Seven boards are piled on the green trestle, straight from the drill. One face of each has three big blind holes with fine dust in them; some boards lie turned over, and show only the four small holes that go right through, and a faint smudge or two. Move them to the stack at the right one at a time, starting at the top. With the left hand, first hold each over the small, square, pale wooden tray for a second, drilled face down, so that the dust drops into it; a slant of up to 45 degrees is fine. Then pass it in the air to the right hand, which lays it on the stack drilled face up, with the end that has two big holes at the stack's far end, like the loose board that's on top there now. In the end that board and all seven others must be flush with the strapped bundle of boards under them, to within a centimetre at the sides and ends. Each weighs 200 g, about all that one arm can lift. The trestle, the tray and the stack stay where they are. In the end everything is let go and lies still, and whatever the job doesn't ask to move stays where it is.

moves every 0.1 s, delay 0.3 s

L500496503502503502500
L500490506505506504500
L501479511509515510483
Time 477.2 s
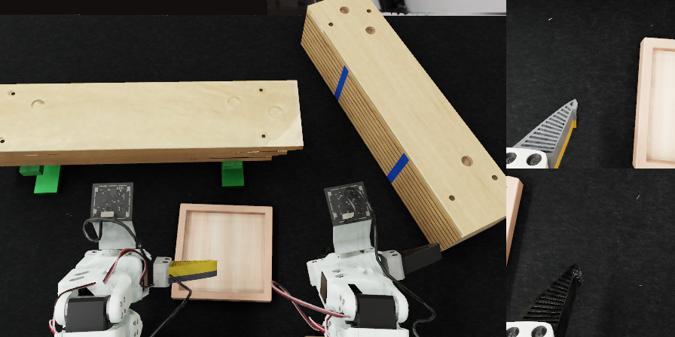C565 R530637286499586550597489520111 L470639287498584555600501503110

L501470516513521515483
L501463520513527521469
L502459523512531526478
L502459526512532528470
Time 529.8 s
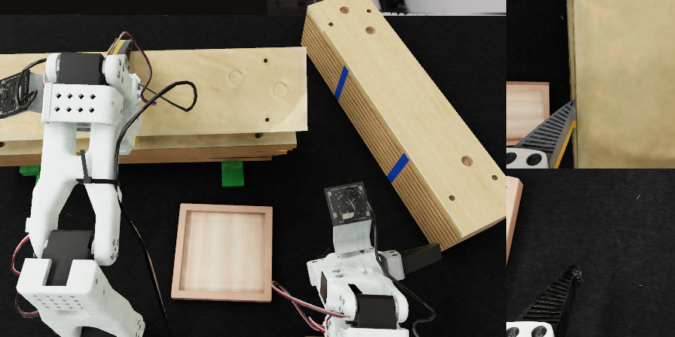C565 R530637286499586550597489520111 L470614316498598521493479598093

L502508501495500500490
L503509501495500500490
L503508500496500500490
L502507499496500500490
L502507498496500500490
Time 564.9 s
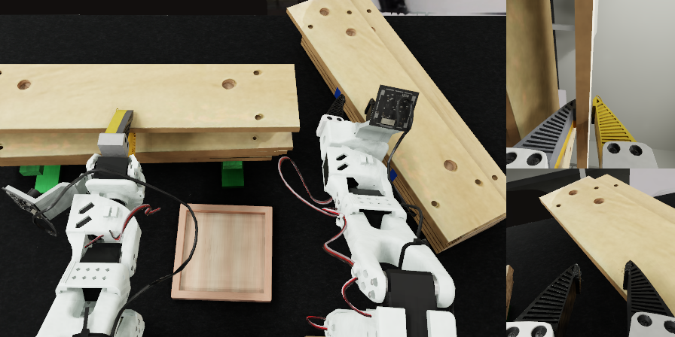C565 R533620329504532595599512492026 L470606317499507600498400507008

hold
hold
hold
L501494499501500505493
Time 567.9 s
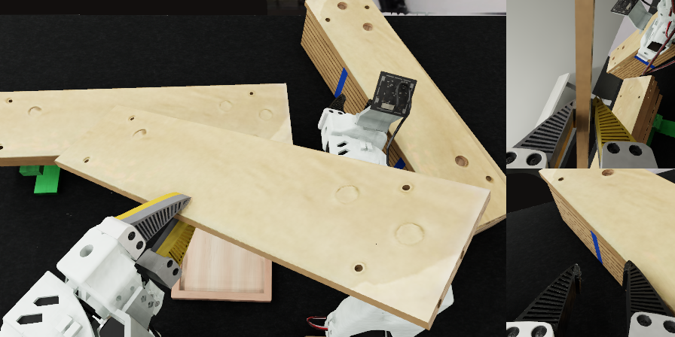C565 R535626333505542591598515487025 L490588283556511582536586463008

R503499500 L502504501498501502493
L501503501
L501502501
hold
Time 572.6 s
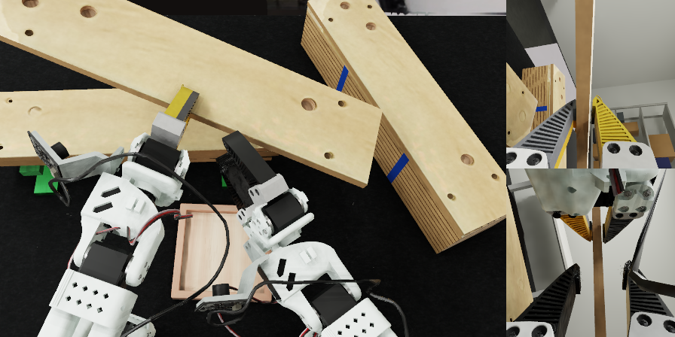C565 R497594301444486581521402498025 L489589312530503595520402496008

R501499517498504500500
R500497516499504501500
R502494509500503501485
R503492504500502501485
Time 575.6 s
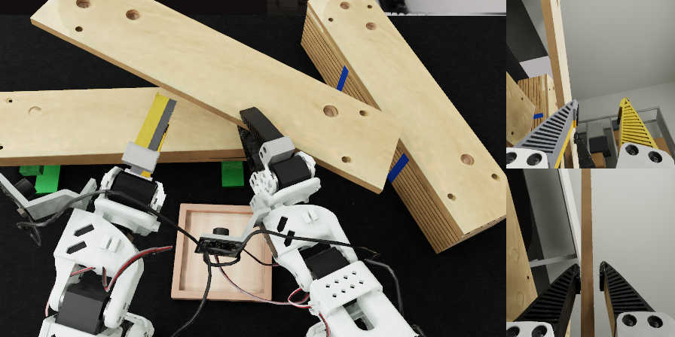C565 R505598312461498592516401504008 L484587304525495597527404488027

R559506514497526501493 L494526508491499546507
R553501510501523501493 L492526507489501546510
R547500506502519501493 L492526506488503545507
R532496504504513500493 L492526505488505545510
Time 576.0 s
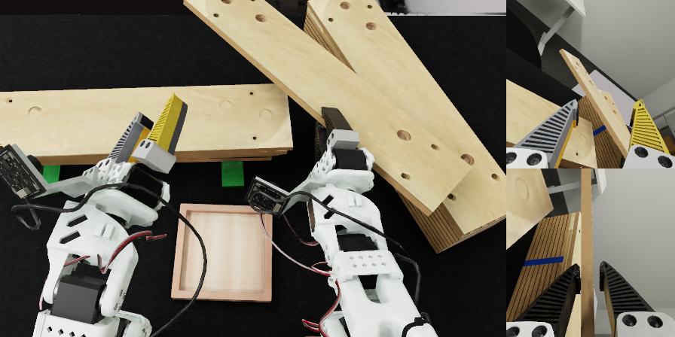C565 R528609319498517599517403517008 L482590307519507598577437490038

R520492503506508500493 L491527504487507545507
R507491503506503499493 L490527504485509545510
R502489503506500499493 L489527503485510543507
R500488503506500499493 L489527502484512542500
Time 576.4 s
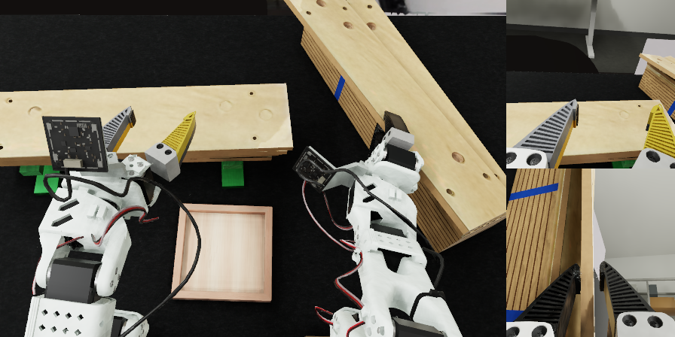C565 R544613320522523595523404518008 L478595309512522597599499488049

R500488503506500499493 L488528502483514541500
R500488503506500499493 L489528503483513535500
R500488503506500499493 L490529503483512529500
R500490502506500499493 L493526502486509520500
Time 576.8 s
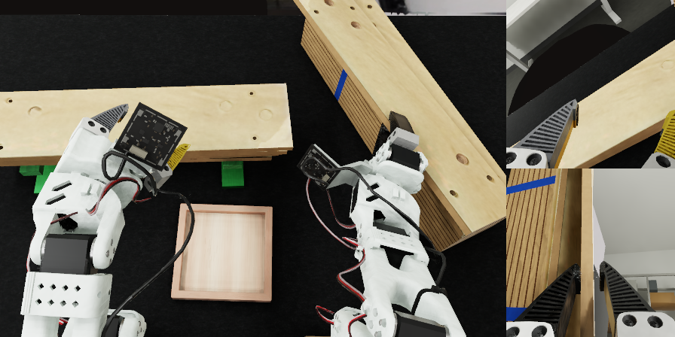C565 R545613320523523595524404517008 L473601311506538592576558472057

R500492502505500499493 L495522501489505512500
R499494501503500499493 L497517500492503506500
R499497500 L499515498493501502500
R500498500 L500514497493501501500
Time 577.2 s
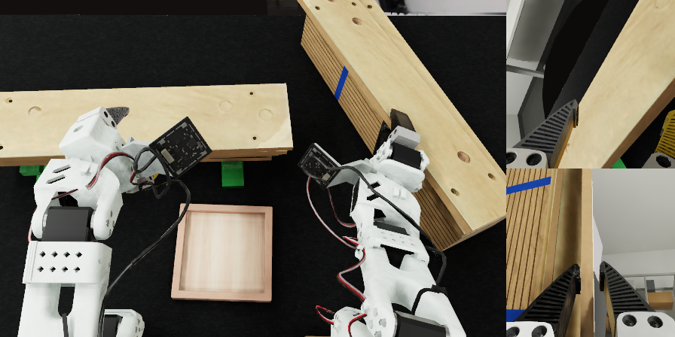C565 R546612321523520595523404515008 L470607313501550587545577455057

L500514496492501501500
R499498500 L500514496492501501500
L500514496492501501500
L500510497495500500500
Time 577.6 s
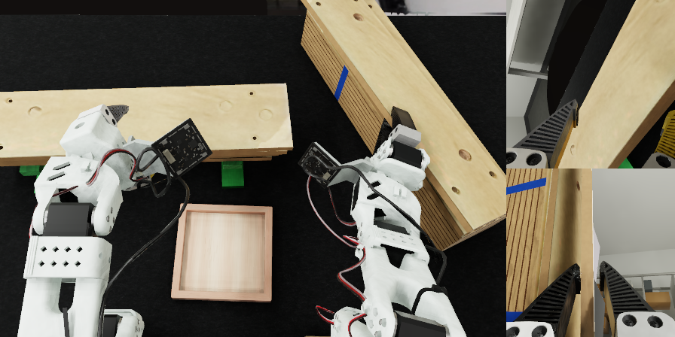C565 R546612321523519595523404514008 L470607314501550587543578455057

L500507498496500500500
L500505499
L500503499
hold
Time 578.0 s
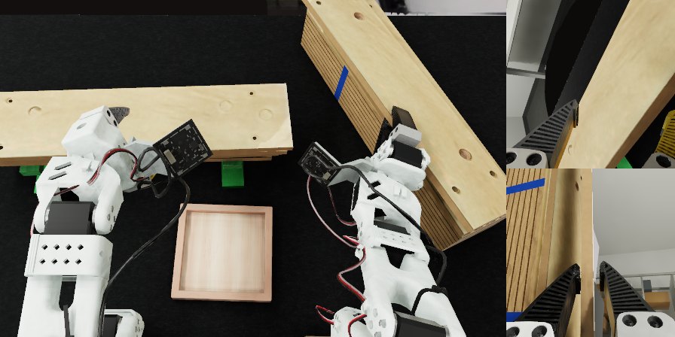C565 R546611321523519595523404514008 L470608313501552586542578453057

hold
hold
R500505501 L500514506498500500500
R500510501500500501493 L500528513496500500500
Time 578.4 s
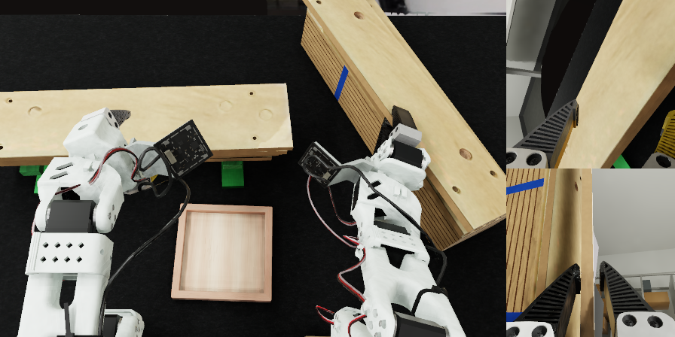C565 R546611321523519595523404513008 L470609313501553585542577451057

R500514501498500502493 L500531511496500499500
R500517500497500502493 L500527506497500500500
R499517499497500503493 L500524498494500500500
R499518498496500504493 L500522491490500499500
R498520498494500504514 L500520489490500499500
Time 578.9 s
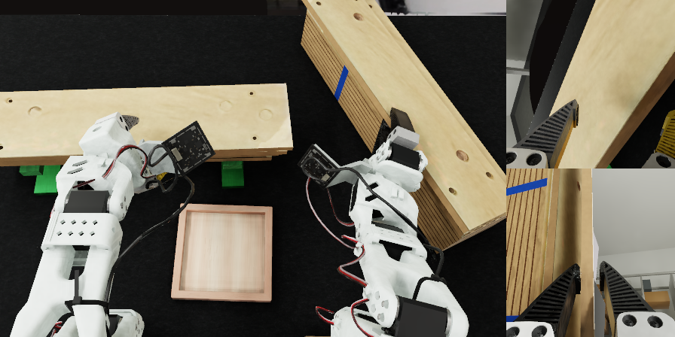C565 R546614321523518596523404512008 L469620317501558581542574447057

R498523497492500505500 L500524486487500499500
R498525496491500504518 L500521488488500499500
R498523496492500504510 L501520489490500499500
R498522497492500505522 L500520489490500499500
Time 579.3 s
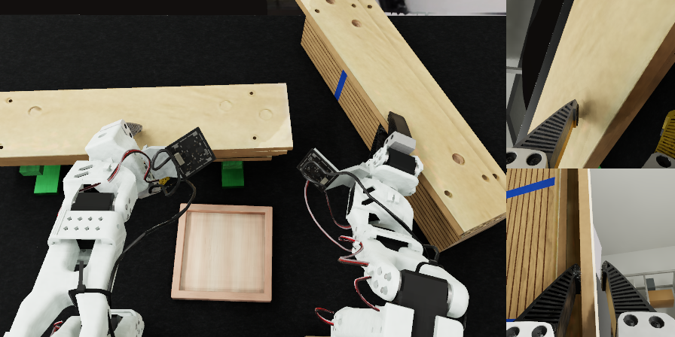C565 R546617321523518596526404512014 L469623317501560580542572445057

R499522497491501506518 L500519489490500500500
R500522497490501507529 L500519489490500499500
R499523497489501507521 L500519489490500499500
R499522496490501506520 L501515487495500500500
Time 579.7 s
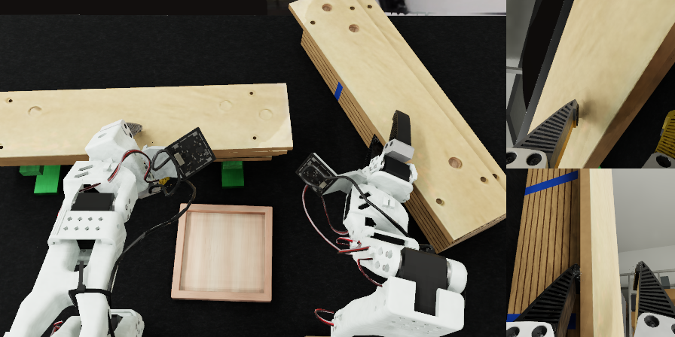C565 R546622321523523594531406516037 L469623317501560580542572445057

R499522494490501505511 L501511484499500500500
R496520495490500506506 L501509482501500500500
R493517496492499506500 L502508483502500500500
R489516496493498508500 L502503485505501500494
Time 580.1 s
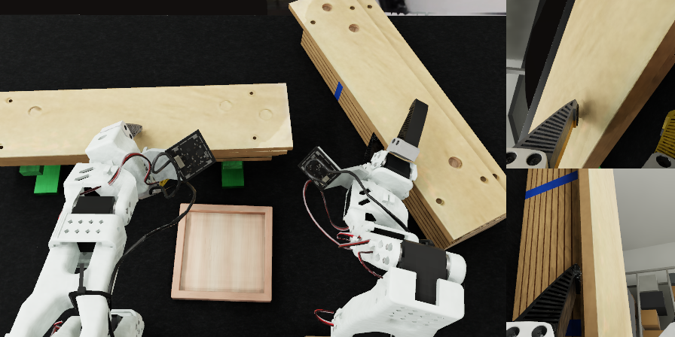C565 R546623322523525594537408516066 L469623316501558582542574447057

R486515496494497510500 L502498489508501500494
R480515497494495512500 L501493497511500500488
R477515497494495514500 L501487505514500500491
R481511500496498521486 L501484506515501500488
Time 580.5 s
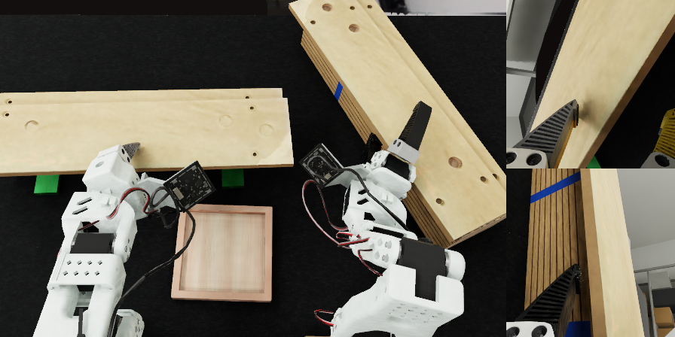C565 R545624323521527594544412515070 L469623311501551586542578454054

R486505503498502528486 L501482505516501500493
R488495507501504535472 L501484505513501500500
R488488510502504539479 L501486505509500500500
R487494507498504540475 L501486505507500500500
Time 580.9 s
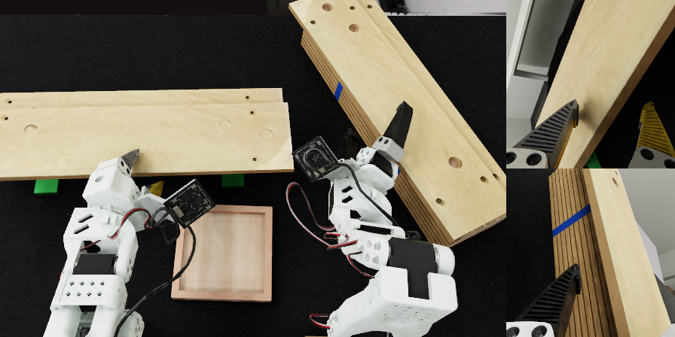C565 R538624324511527596566426513062 L469623310501542591542582461041

R486502503493504540485 L501485505507500500500
R488511499489504534492 L501485505508501500500
R490515497488504528500 L501485505508500500500
R492518496488503519500 L501488504506500500500
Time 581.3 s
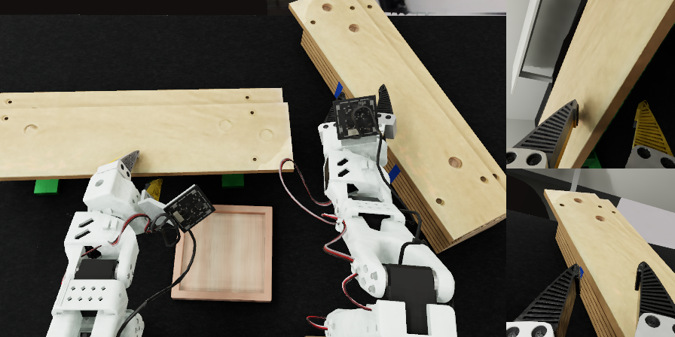C565 R534616329504522597597476501031 L469623310501540592541583463039

R494518496489501511500 L500491503504500500500
R496517495490500505500 L500494502503500500500
R496516495492499501500 L500495502
R496516495492499500500 L500497501
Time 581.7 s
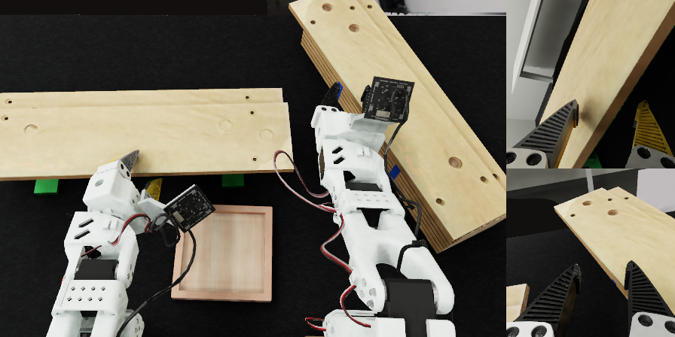C565 R531615330501528596599512496027 L469623310501539592541584464039

R497516495492499500500
R497516495492499500500
R497516495493499500500
R498512496494499500500
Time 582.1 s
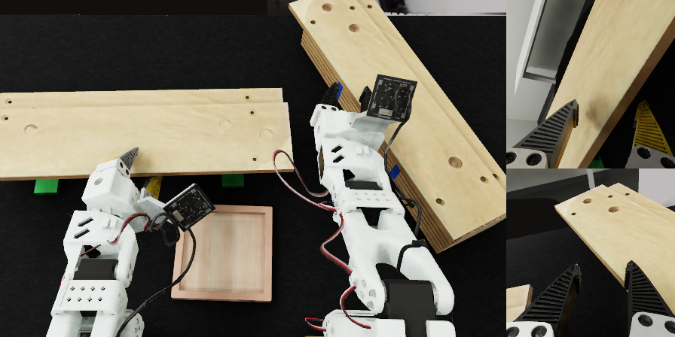C565 R530616330501529596599515495027 L469622310501538593541584465039

R499508497496500500500
R499506498
R499503499
R500503499
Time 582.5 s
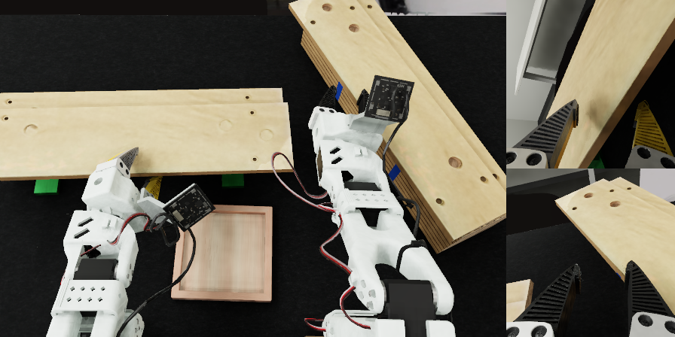C565 R530617330500531595599515495027 L469622310501538593541584465039

R500501500
hold
hold
hold
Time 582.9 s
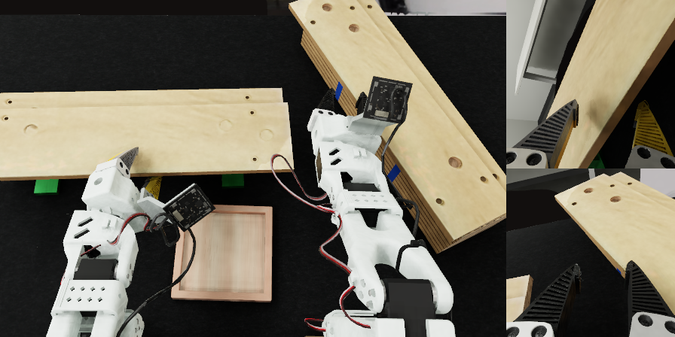C565 R529618329500533595599515495027 L469622310501538593541584465039

L500500498505500500489
L499500497509499500489
L499505498506499500483
L500504500503500500488
L500502500501500500474
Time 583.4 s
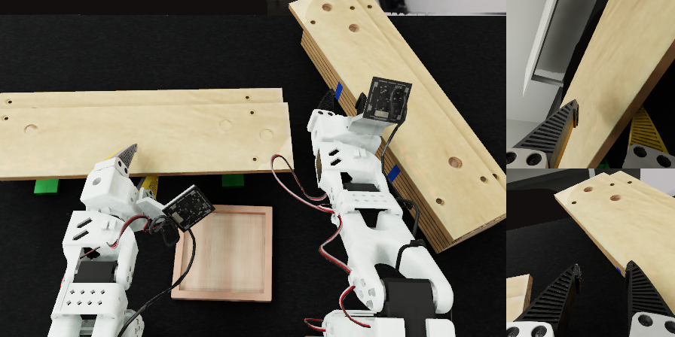C565 R529618329500533594599515495027 L470620310501532595541586471033

L500501500500500500479
L500501500500500500487
L500502500499500500488
L500502500499500500488
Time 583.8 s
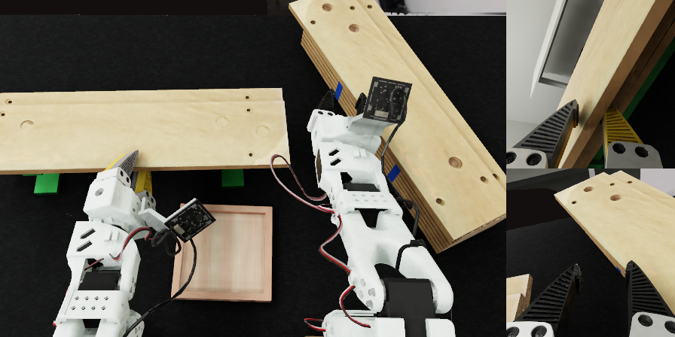C565 R529618329500533594599515495027 L469622310501527596540588475013

hold
L500500500
L500499500501500500490
L499494500503500500490
L499489500506500500490
L498481501511499500490
L496472502516498501490
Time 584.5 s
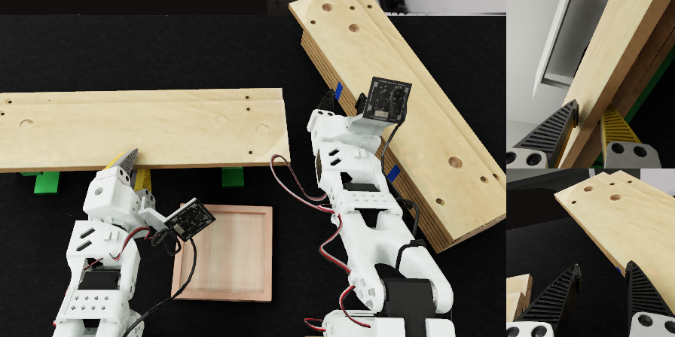C565 R529618329500533594599515495027 L469621310501526596540588476013

L493466501515497501490
L491464501512495500490
L492463506511496501490
L493462509511497501490
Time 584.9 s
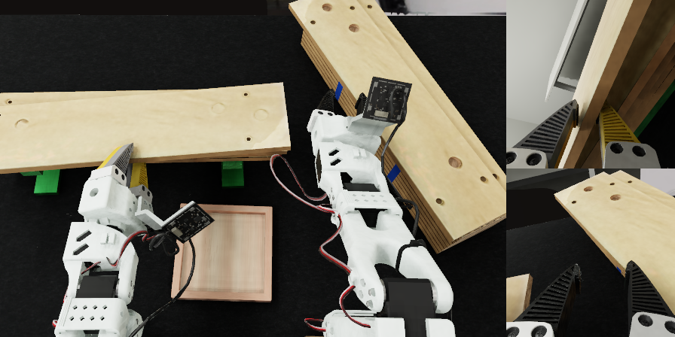C565 R529618329500533594599515495027 L469616310500517599540590485011

L495472512507498500491
L498480514505499500492
L499484511505500501492
L499487507505500501492
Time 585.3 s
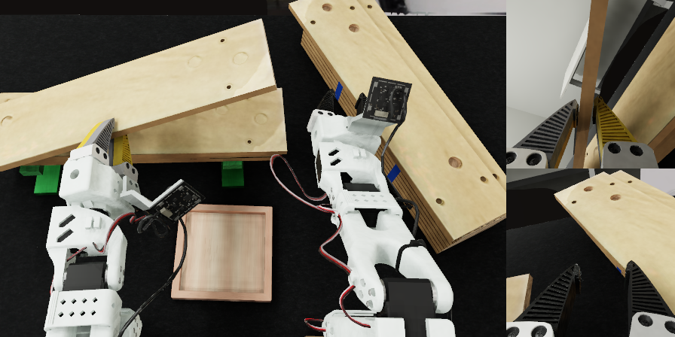C565 R529618329500533594599515495027 L466606313495510599541591493009

L500488503505500500492
L500489501505500500492
L500489501505500500492
L500489500505500500492
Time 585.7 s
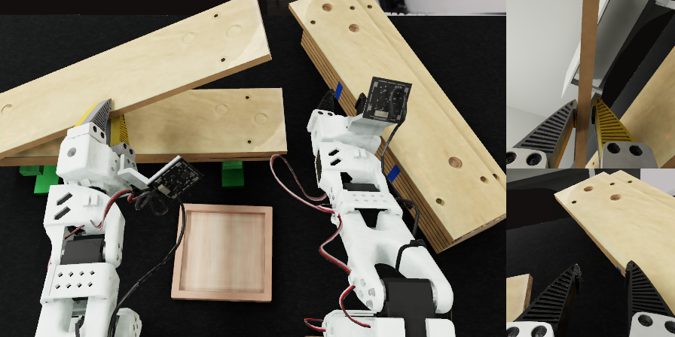C565 R529618329500533594599515495027 L465605317495510599541591493008

L500489500505500501492
L500489501505500501492
L500491500504500500492
L500493500503500500492
L500496500
L500496500
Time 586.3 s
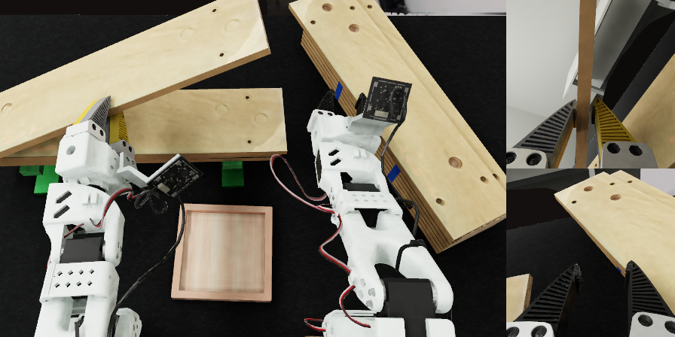C565 R529618329500533594599515495027 L465603317495508600540591495008

L500497500
L500498500
hold
hold
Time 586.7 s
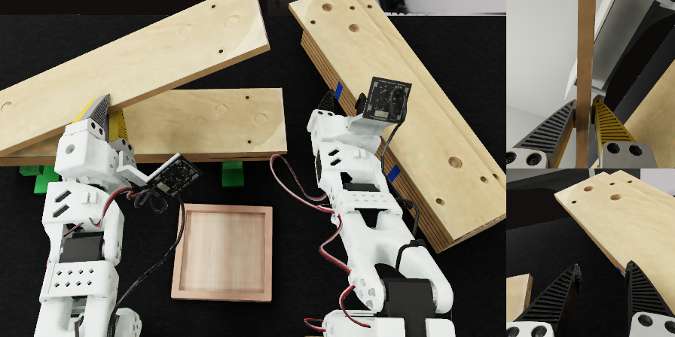C565 R529618329500533594599515495027 L465603317495507600540591496008

hold
R501504499498500500500 L505497498500502500493
R502508499497501500500 L511494497500505500493
R503512498495501500500 L523490491499511500493
R504513497494502501500 L535487486498517499493
R507508500496503501500 L541483475498521498493
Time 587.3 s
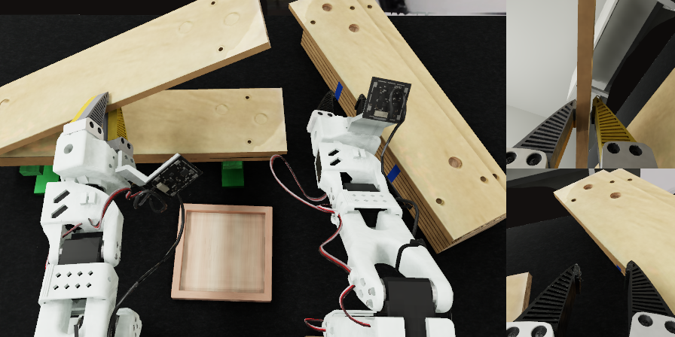C565 R529619329499535594599515495027 L466601317495505600540591497008

R510503503498504500500 L544482466497525497493
R511499505500504500500 L540484458498526496493
R512498505501504500500 L534487453498527496493
R514499505501505500500 L523491455498524497493
